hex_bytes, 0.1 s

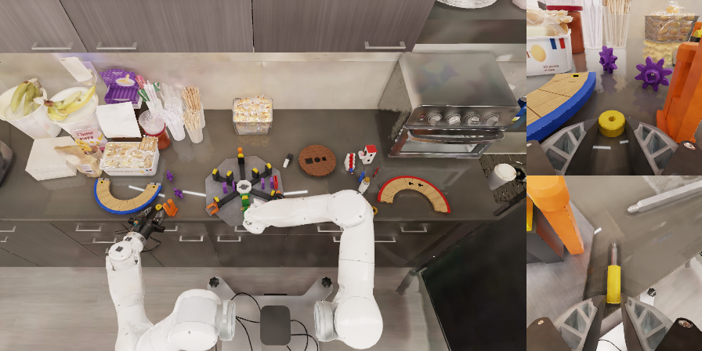R 58 1218 542, 32 86 39, 84 -6 -54, 12. L -442 1226 580, 25 32 92, 97 1 -26, 25. Camera 1234, 0 86 51, 100 1 0

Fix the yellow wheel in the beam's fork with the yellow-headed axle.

800800800800800800FFF8167FB7FB7FE80D80AFFF
